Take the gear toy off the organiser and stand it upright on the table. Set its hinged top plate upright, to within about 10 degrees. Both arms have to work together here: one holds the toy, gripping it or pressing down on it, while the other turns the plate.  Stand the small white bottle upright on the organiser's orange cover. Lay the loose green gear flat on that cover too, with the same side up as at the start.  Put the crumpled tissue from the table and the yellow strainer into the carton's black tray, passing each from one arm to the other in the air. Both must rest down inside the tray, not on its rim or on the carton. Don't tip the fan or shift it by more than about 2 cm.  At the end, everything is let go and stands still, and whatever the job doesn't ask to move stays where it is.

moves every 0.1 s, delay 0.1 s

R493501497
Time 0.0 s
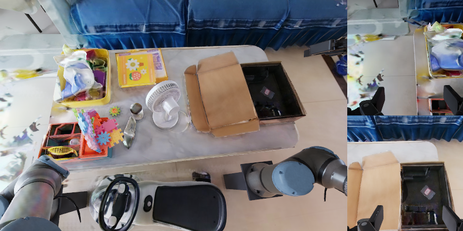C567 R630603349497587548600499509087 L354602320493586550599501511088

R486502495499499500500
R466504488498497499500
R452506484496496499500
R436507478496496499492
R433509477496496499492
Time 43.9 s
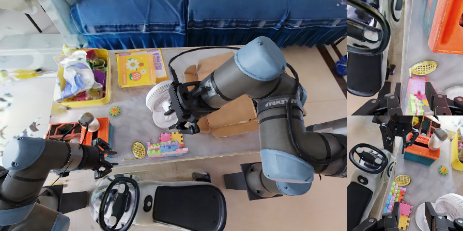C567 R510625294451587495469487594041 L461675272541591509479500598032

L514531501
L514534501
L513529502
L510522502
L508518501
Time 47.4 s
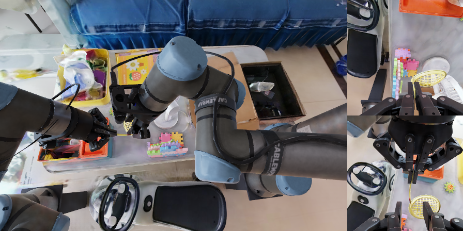C567 R478629290455589491473496596035 L466638287541591509479500598005

R484535495500501499500
R482541494
R483538495
R487529497
R490521498
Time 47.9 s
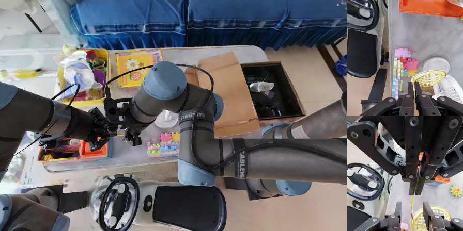C567 R471645288455589491474496596035 L466638287542591509479500598005

R496510499500500500464
R499505499500500500464
R501501499500500500465
R500501499500500500480
R500501499500499500491
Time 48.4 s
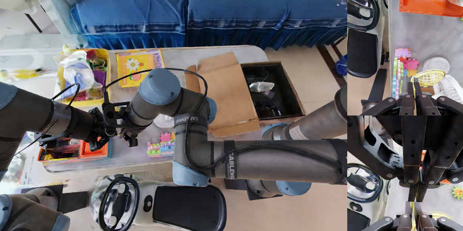C567 R469647288455589491474496596008 L466638287542590509479500598005

R500501499500499500492
R500501499500499500492
hold
hold
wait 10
L500500501500500500525
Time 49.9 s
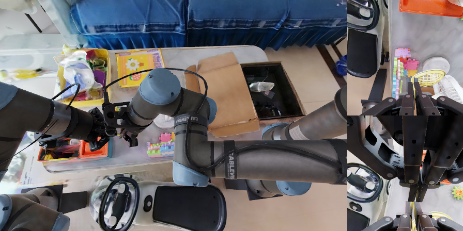C567 R469647288455589491473496596008 L466638287542590509479500598005

L499500501500500500525
L500500501500500500525
L500500500500500500512
L497493498
L494486498
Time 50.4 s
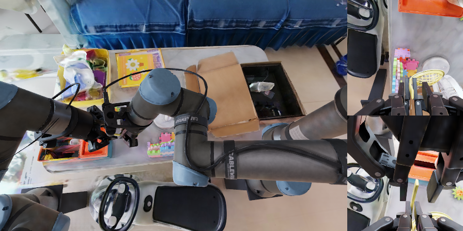C567 R469647288455589491473496596008 L466638287542591509479500598030

L488475500501504502500
L484469503501507503500
R507497500 L484482514504518507500
R515494500 L487500524506526510500
R535486500 L490516534507535514505
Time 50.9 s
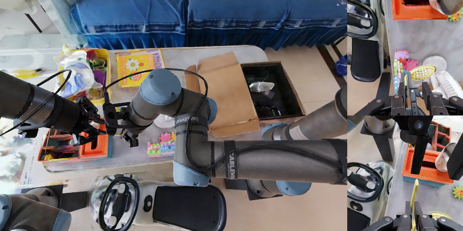C567 R472646288455589491473496596008 L460630292536593505499495600030

R549481500 L490518536508538515505
R565480502 L491520538508540516508
R571483503 L491520537509540516500
R577490505 L491520538508539516500
R577494505 L490520538508540516500
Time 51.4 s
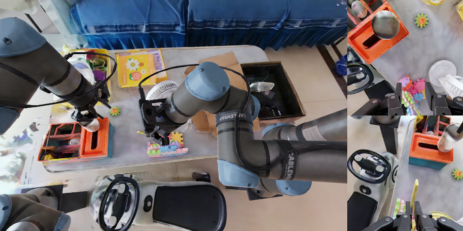C567 R500639288455589491473496596008 L455638309513599503560490580038

R577498506 L490525539508538515500
R577498506 L489531539508536514500
R577499508 L488545535506528511500
R576499509 L487556531504522509500
R575500514500501500492 L488561523502511505500
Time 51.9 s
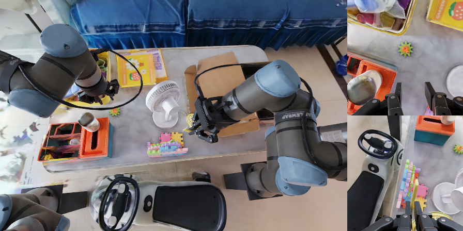C567 R536639291455589491473496596008 L450655327497599512592498539038

R575501517 L489559519501505503500
R574503523500502500492 L492544511
R572504526500502500492 L494530507
R570505532500503500492 L497513502
R569505534500503500492 L499506500
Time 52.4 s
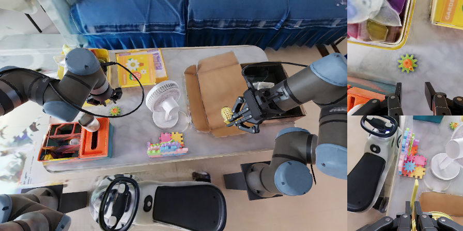C567 R566640300455589492475496597008 L447673332495599513594500534038

R568506537500503500492
R567505537500503500492
R567505537
R567504537500503500492
R567504537501503500492
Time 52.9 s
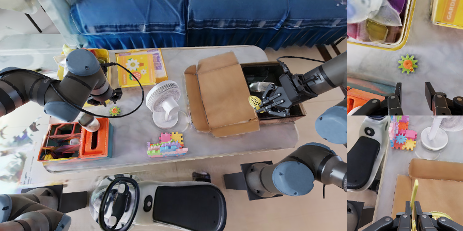C567 R601644318455589494479497598008 L447673332495599513594500534038

R567505537501503500492
R567505537500503500492
R568505538500503500492
R567507537500503500492
R568510537500503500492
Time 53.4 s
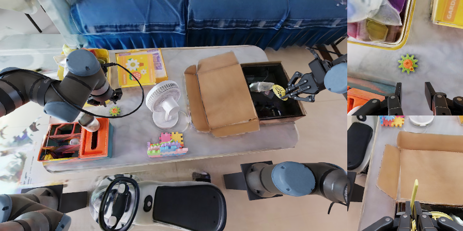C567 R632646335455589496484496599008 L447674332495599513594501534038

R561525533
R556538531500502500492
R540556522
R530565517
R518572509
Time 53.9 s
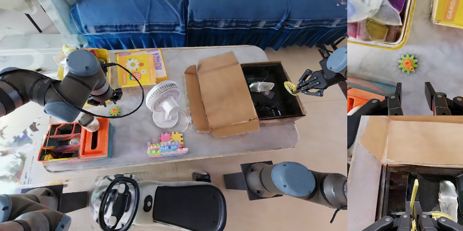C567 R655666347455589497486496599008 L447674332495599513594501535038

R514572507
R508561503
R506551502
R503534500
R502524500
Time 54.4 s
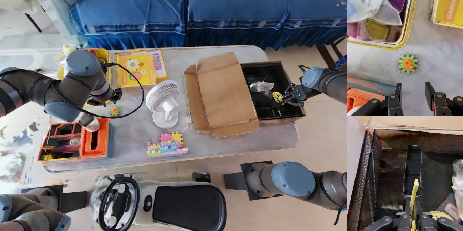C567 R659693349455589497486496599008 L447674332495599513594501535038

R501511499
R501505500
hold
hold
hold
R501499500500501500520 L500509501
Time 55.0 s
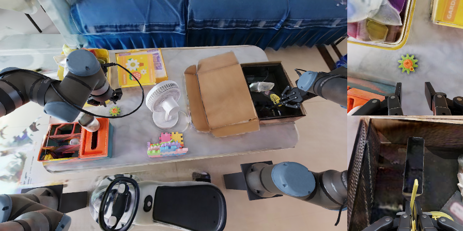C567 R659695349455589497486496599008 L447674332495599513594501535038

R501499500500501500520 L500518502
R500499500500500500520 L500539505
R500500500501500500510 L500554508
R501493500 L499557508
R503486501 L498549507
